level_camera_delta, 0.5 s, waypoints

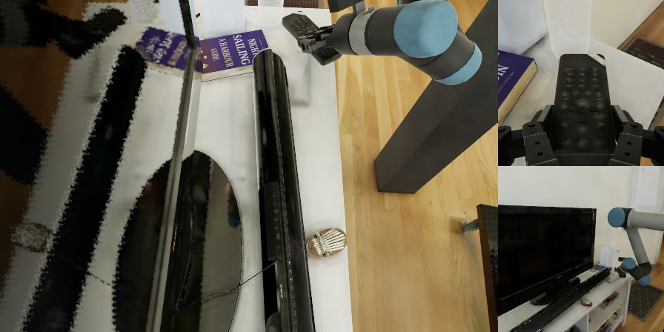R 141 493 578, -41 62 67, 85 0 52, 52. Camera 542, -1 89 46, 100 1 0

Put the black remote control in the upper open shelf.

R507491493501500501483
